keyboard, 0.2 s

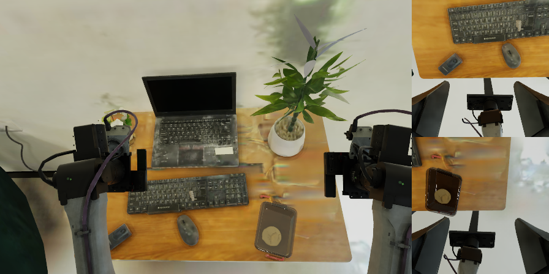R 285 704 257, 1 89 46, 100 1 -4, 87. L -264 702 287, 2 88 47, 100 -1 -3, 87. Camera 1019, -7 86 51, 100 8 0

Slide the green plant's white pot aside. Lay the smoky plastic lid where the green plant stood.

L> d4 f2 w4 i1 e1
